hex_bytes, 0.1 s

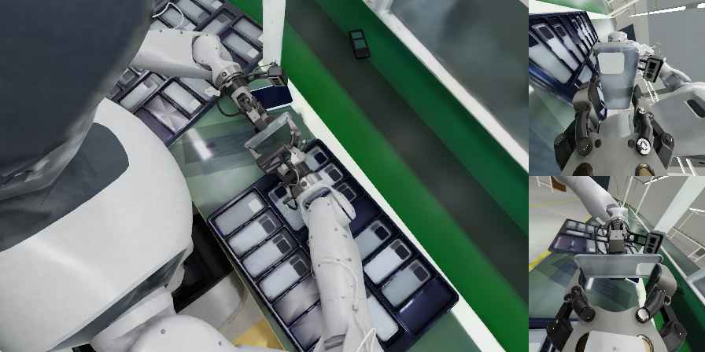R 10 698 327, -55 1 84, 78 -34 52, 111. L 4 694 334, 56 0 -83, -28 -94 -19, 51. Camera 889, 0 96 30, 100 0 0

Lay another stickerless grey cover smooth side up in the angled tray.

7EC7FF7F57F87EA8012328148097F97FD80B805AB3
